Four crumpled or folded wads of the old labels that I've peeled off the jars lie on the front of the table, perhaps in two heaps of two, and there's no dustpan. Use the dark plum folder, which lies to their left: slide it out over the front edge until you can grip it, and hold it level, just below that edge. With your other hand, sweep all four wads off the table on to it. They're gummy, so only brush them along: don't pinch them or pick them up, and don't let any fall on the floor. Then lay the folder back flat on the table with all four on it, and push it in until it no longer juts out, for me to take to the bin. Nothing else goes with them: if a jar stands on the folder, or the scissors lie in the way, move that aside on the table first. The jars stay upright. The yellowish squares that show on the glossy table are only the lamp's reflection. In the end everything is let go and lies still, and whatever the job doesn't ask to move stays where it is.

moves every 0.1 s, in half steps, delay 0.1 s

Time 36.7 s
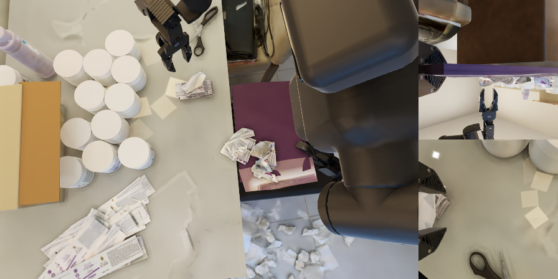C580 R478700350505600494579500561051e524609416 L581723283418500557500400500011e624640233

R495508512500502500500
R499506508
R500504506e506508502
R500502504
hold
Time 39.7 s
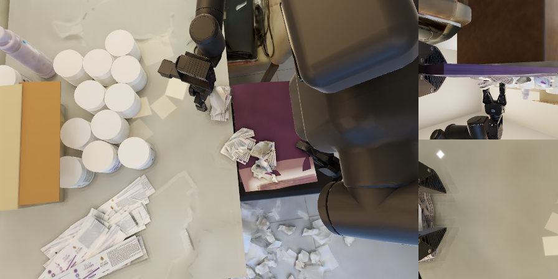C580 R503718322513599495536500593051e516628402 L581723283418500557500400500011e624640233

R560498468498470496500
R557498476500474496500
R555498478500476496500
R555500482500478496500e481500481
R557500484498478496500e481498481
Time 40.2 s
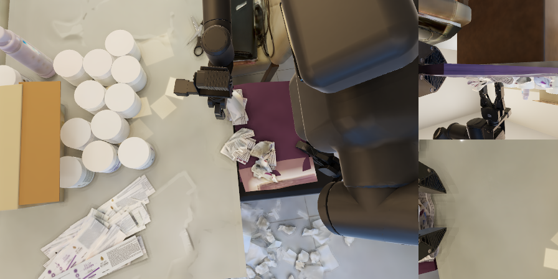C580 R517718316516599498513499599051e513631397 L581723283418500557500400500011e624640233

R553498486498480496500
R553498488500482496500
R554502492500484496500
R556506494500484496500
R554508498500486496500e489504483
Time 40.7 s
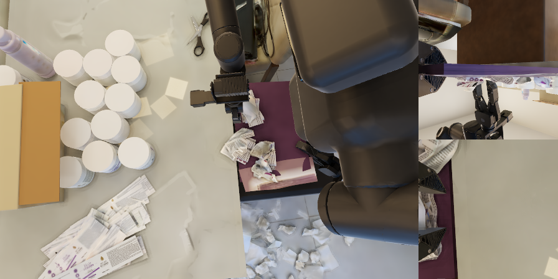C580 R529719313519598501497500600051e511632394 L581723283418500557500400500011e624640233

R556506498500486496500e485502481
R498480496500492498500
R445456492
R414454480498502506500
R420464473499504508500
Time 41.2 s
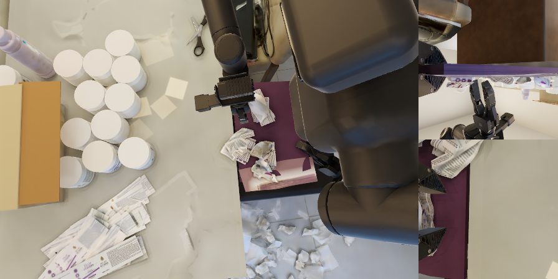C580 R531715312522598502490500599051e506630391 L581723283418500557500400500011e624640233

R436472470500504506500e460468475
R439482460501506510500e457472461
R441490450499508514500
R448492445499510512500
R465494462499508508500
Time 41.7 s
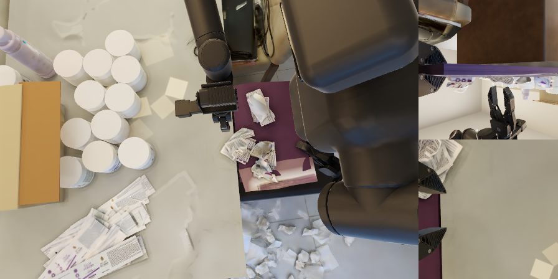C580 R516710303514599501496499600051e498625383 L581723283418500557500400500011e624640233

R467498456499506508500e469482456
R464502446501506510500e464480438
R458500441501504514500
R473502460499502508500
R486506465498500506485
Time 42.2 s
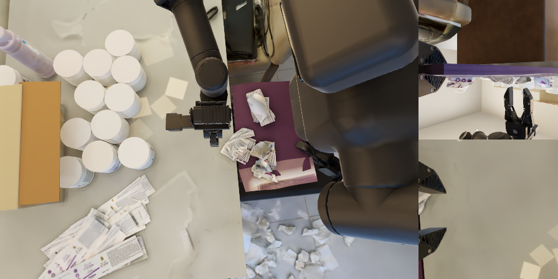C580 R507710291506600500501500600051e492624370 L581723283418500557500400500011e624640233

R490508463500500506485e481484451
R495510462500500506488e480482447
R490508473501498508495
R495506480
R497504482
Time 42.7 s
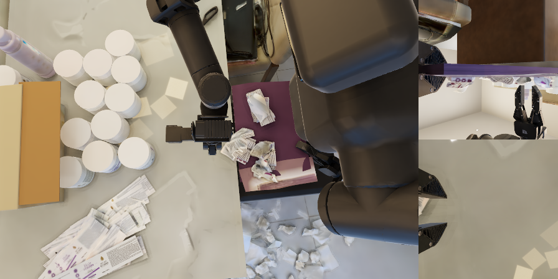C580 R505712283502600500501500600037e489622361 L581723283418500557500400500011e624640233

R495504484500500502500e492488474
R497506484e490486475
R495504486500500504500
R495504486
R497502490
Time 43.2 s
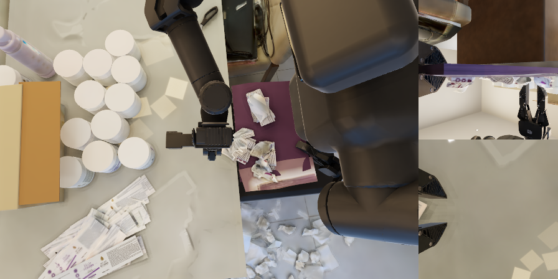C580 R504713279499600500501500600037e488621356 L581723283418500557500400500011e624640233

R500502496
hold
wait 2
R508512499
R514524501
R520530503
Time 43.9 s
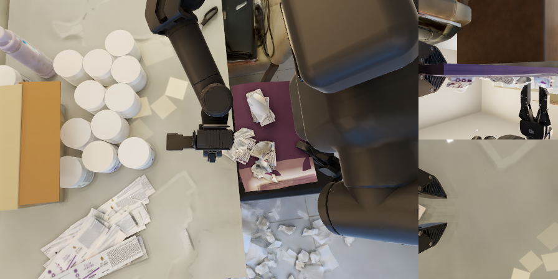C580 R504714278499600500501500600037e488622355 L581723283418500557500400500011e624640233

R520532503
R534520502
R546508503
R558500500
R558500500500498496500
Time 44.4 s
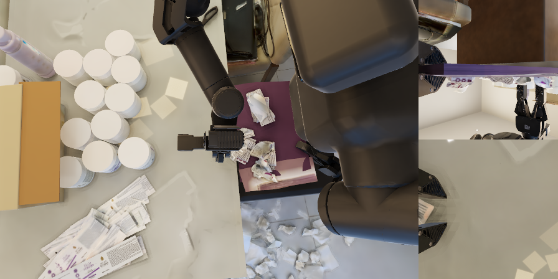C580 R512719278499600500502500600037e490626352 L581723283418500557500400500011e624640233

R560500502
R556502502
R558502502502498496500
R558500502
R550502501500500496500
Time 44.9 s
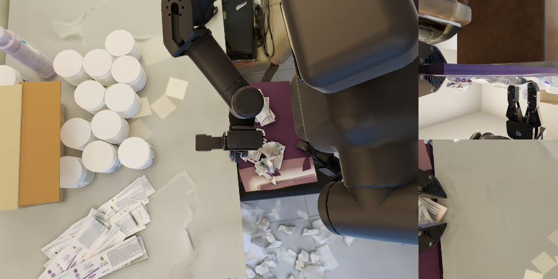C580 R525719278501600500501500600037e493631349 L581723283418500557500400500011e624640233

R546506501500498494500
R538508501500500494500
R540508503500500494500
R508484505
R472460508
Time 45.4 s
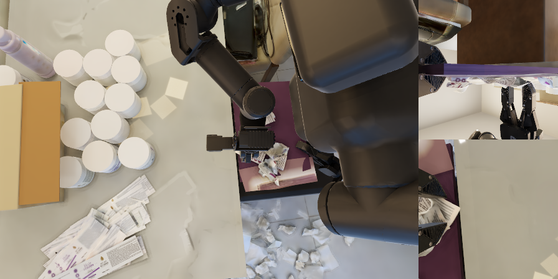C580 R533719278504600499502501600037e495634347 L581724283418500557500400500011e624640233

R435438514500502504500
R427434525501504510500
R428432537501504512500
R427432541499504512500
R425430543499506512500e471414546
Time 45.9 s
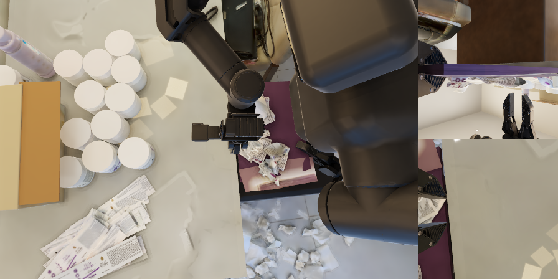C580 R521705284500600500503500600037e489623356 L581723283418500557500400500011e624640233

R427430543501506512500e473406542
R421428541501504516500
R423430543499506516500
R454456527499504508500
R483484509e497470508
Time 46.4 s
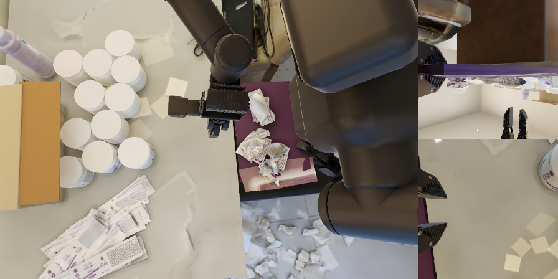C580 R504689294490600501507500600037e485606368 L581723283418500557500400500011e624640233

Re495482492
R496496500
hold
hold
hold
R496496530500500504510 L502490498
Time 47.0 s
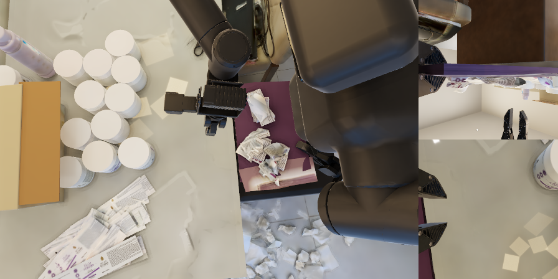C580 R503688295490600500507500600037e485602370 L581723283418500557500400500011e624639232

R494490561500500506510 L502480496
R491490577502500506508 L505476492
R493492551e511454539 L506484494
R493492551500500504511e515450539 L502484494
R488488565501498508511 L500478494e508482471
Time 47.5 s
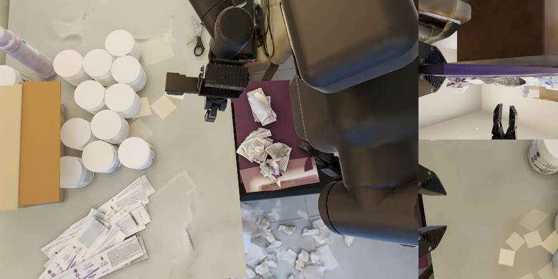C580 R502686307487599501507500600047e489596381 L581719282418500557500400500011e626636230

R489488579500498506509 L500472494e510478467
R493492553 L504480500
R491492553500502504512 L478492499
R490490561501500508511 L452500495
R491490577502500506508 L437498494500502500491
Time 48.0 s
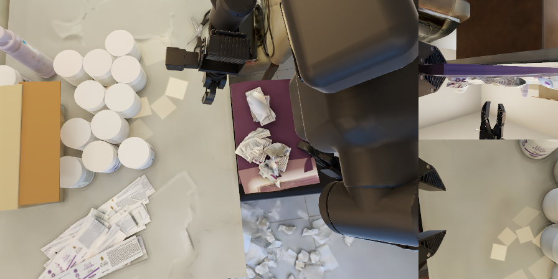C580 R500684322482598500505501600061e498589396 L578716282418501557499400500011e628633225

R495494552 L458498495
R491492551500502504512 L457498493
R490488561498500506511 L450502495500504500491
R491488575498502506509 L435500492
R491492551 L455498493
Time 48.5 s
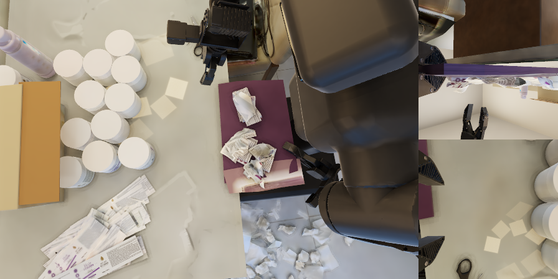C580 R498682337478597501503500600075e517587413 L566716281419501558499400501011e626633220

R491492551500502506511 L458498495
R488488563501500508511 L450502495502504500491
R489488573498502506509 L435498492
R485490549498504504500 L453498493
R483490549498504506512 L456498497
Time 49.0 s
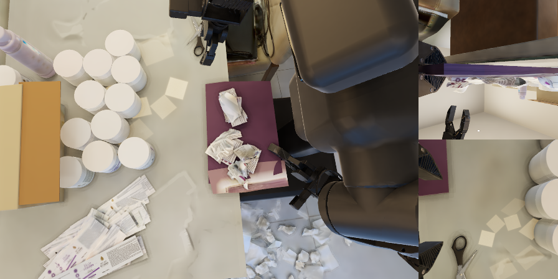C580 R497680352474596501502500600087e548599425 L553716280420500560500400500011e623636216

R488488563500500506511 L448502495500504500491
R487488575499504508509 L435498492
R489492553498504506500e562504494 L453498493
R493494547500504504511e546490495 L462498497
R497494550502500502510 L462502497500502500491
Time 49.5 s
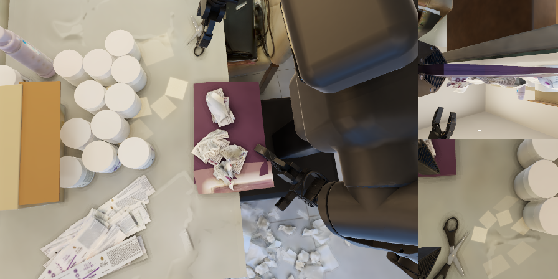C580 R494677365469595500502500600099e569608424 L542716279421500561500400500011e619639213

R495494548500500504509 L457498493
R495494540 L464498494
R496496532 L472498496500502500491
R496496526e518492497 L478500497
R497498518498502502500e514492497 L482500495
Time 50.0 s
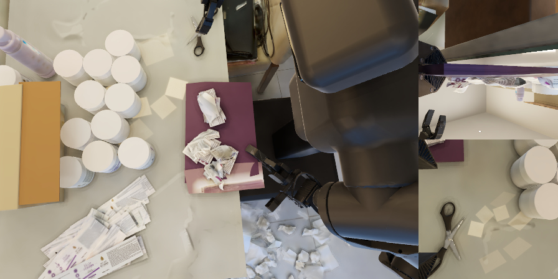C580 R493676375466594501502500600108e576609422 L534716279422500562499400500011e617641212

R501500512 L486504497
R502500504 L490510497
L492514497
L492514499
L492510501
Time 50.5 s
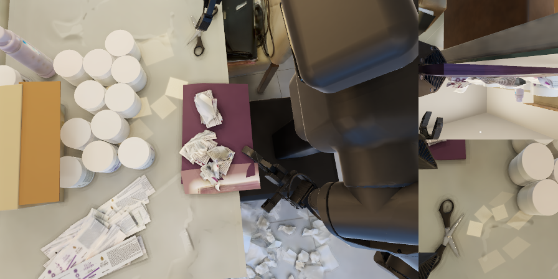C580 R493675377466594501503500600108e578608422 L532718278422501563500400501011e615643212

L496506500
hold
hold
hold
L500502500500500500514
L500500500500500500506
